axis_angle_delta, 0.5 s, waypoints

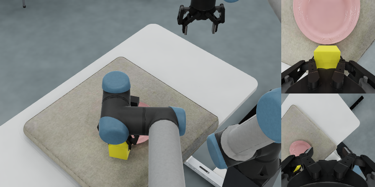R 329 -251 356, 0 -1 -100, -66 -75 1, 85. L 308 129 120, 0 0 -100, -85 -53 0, 48. Camera -274 602 1184, 48 -47 -74, -70 -72 0

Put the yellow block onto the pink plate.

right position: 0.0 0.0 0.0
left position: 5.1 -7.9 3.8; rotation: -0.71 -0.70 0.08 0.4; gripper: 0.8
